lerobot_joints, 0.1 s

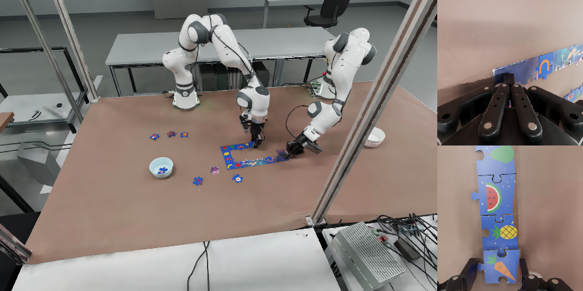R joints 35 33 5 -116 -5 149 129, 462 -143 14, 0 -1 -100, -100 -7 0, 53. L joints -20 56 -22 -87 -29 157 -6, 587 7 16, 1 -57 -82, 1 -82 57, 0. Camera 1492 -486 987, -73 9 -68, 12 99 0
{"right_j1.pos": 34.8, "right_j2.pos": 33.2, "right_j3.pos": 4.6, "right_j4.pos": -115.6, "right_j5.pos": -4.6, "right_j6.pos": 148.7, "right_j7.pos": 129.2, "right_grip.pos": 61, "left_j1.pos": -20.2, "left_j2.pos": 55.9, "left_j3.pos": -22.0, "left_j4.pos": -87.0, "left_j5.pos": -29.0, "left_j6.pos": 156.9, "left_j7.pos": -5.7, "left_grip.pos": 0}

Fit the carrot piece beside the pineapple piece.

{"right_j1.pos": 34.8, "right_j2.pos": 33.2, "right_j3.pos": 4.6, "right_j4.pos": -115.8, "right_j5.pos": -4.6, "right_j6.pos": 149.5, "right_j7.pos": 129.2, "right_grip.pos": 15, "left_j1.pos": -20.4, "left_j2.pos": 56.5, "left_j3.pos": -21.8, "left_j4.pos": -86.4, "left_j5.pos": -28.9, "left_j6.pos": 156.8, "left_j7.pos": -5.8, "left_grip.pos": 0}
